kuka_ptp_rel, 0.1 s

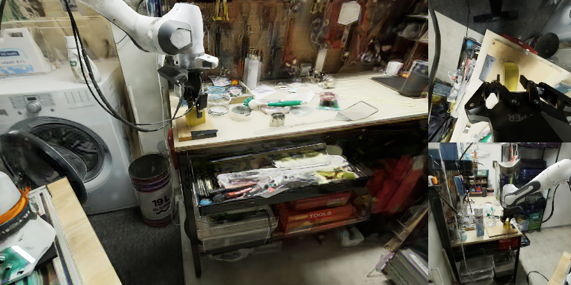R joints -19 13 21 -114 -5 127 11, 597 11 66, 0 0 -100, 12 99 0, 59. Camera 164 -584 413, 55 62 -55, 74 -67 -2

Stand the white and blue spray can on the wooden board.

PTP_REL {A1 -0.08, A2 -1.09, A3 0.31, A4 1.09, A5 0.76, A6 -1.45, A7 -1.45}
